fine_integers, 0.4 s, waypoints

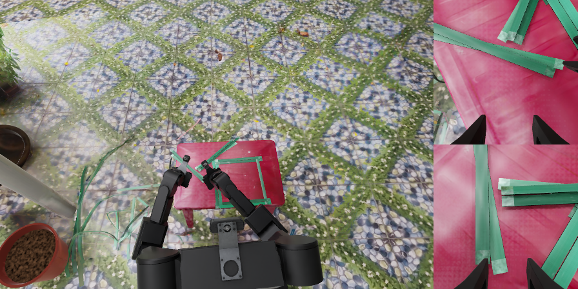R 478 46 52, 54 36 -76, 58 -81 2, 30. L 459 152 117, 43 -24 -87, -50 -86 -2, 35. Camera -86 28 1245, 53 -3 -85, -9 -100 -2
47845,4576,5215,-26482,-8569,-9812,2951,45920,15219,11677,28245,-7708,7510,3537

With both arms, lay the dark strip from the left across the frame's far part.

47665,7453,3606,-26073,-9131,-9572,2938,45873,15037,11629,28218,-7664,7533,3648
